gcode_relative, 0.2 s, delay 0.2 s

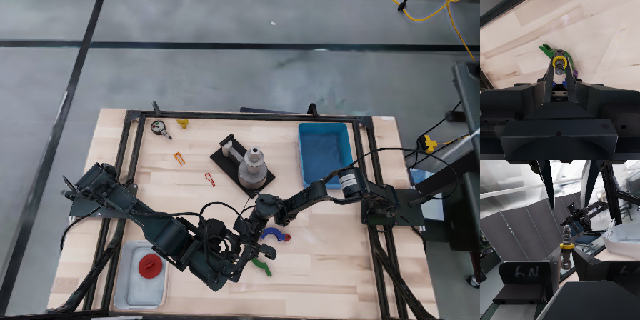R -219 37 155, -88 46 10, 39 84 -38, 16. L -213 66 223, -1 -41 -91, 38 84 -38, 35. Camera -297 23 1031, 42 1 -91, 3 -100 1

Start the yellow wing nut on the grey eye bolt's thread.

T1 G91 G1 X0.0 Y0.0 Z0.0 A0.0 B0.0 C0.0 S0.0
T2 G91 G1 X85.2 Y27.9 Z27.8 A1.0 B2.0 C13.0 S35.6
